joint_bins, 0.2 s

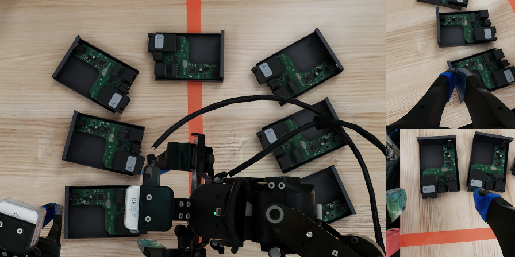R joints 7 24 -53 91 7 35 -25, 165 58 77, 5 71 -70, 100 -5 2, 74. L joints 47 -21 0 107 -9 -9 10, 164 164 77, 69 -22 -69, -31 -95 -1, 0. Camera 152 -7 705, 17 1 -99, -1 -100 -1

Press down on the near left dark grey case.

139 122 112 112 130 124 134 203 127 129 129 121 128 128 126 0
